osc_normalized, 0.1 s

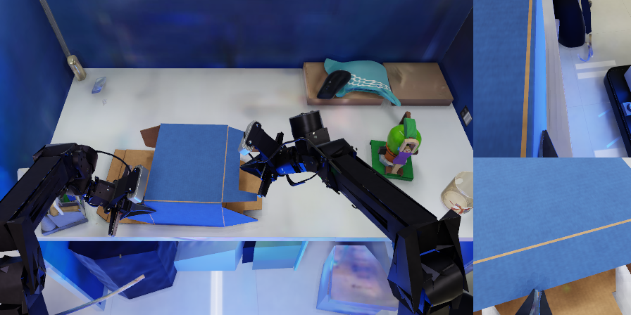R 459 -42 141, 29 76 -58, 93 -36 -1, 0. L 391 172 90, -8 -81 -58, -99 10 0, 2. Camera -6 3 854, 57 -3 -82, -6 -100 0

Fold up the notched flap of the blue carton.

[0.007, 0.010, -0.041, 0.019, -0.014, -0.004, 1.00, 0.001, 0.003, -0.010, 0.008, -0.007, 0.002, 1.00]
